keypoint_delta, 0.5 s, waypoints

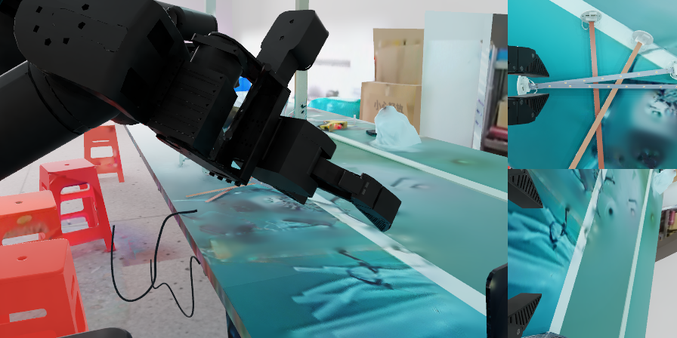R 114 186 499, 58 60 54, 67 1 -74, 108. L -101 269 1141, 21 98 6, -60 17 -78, 24. Camera 340, 0 26 97, 100 0 0

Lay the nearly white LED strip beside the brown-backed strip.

L506509496503500503498501496
